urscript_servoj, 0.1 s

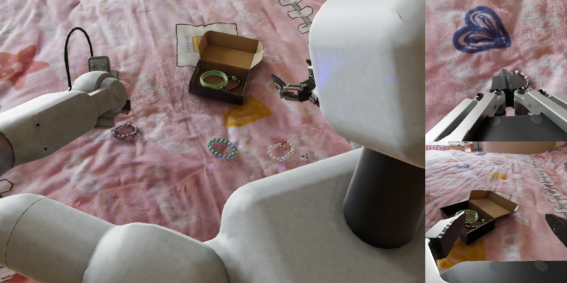R joints -79 77 31 115 12 -22 -6, 535 -200 156, 94 17 -28, 17 -98 0, 100. L joints -28 -43 89 -93 -115 22 -32, 607 227 80, 50 -5 -86, -23 -97 -7, 0. Camera -133 220 1021, 51 -17 -84, -33 -94 -1
servoj([-1.3715, 1.3407, 0.5463, 2.0020, 0.2014, -0.3799, -0.1114]) # right
rq_move(0) # right
servoj([-0.4875, -0.7472, 1.5550, -1.6155, -2.0007, 0.3839, -0.5533]) # left
rq_move(255) # left

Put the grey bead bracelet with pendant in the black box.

servoj([-0.5045, -0.7378, 1.5825, -1.5718, -1.8763, 0.4482, -0.3701]) # left
rq_move(216) # left
